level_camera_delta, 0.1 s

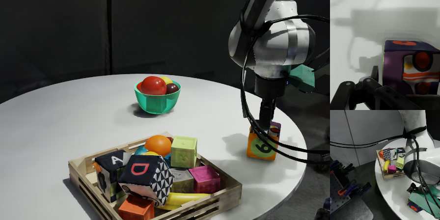R 264 519 990, 0 100 0, -32 0 -95, 87. Camera 579, 0 41 91, 100 0 0

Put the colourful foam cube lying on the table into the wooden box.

R500500500500500500458
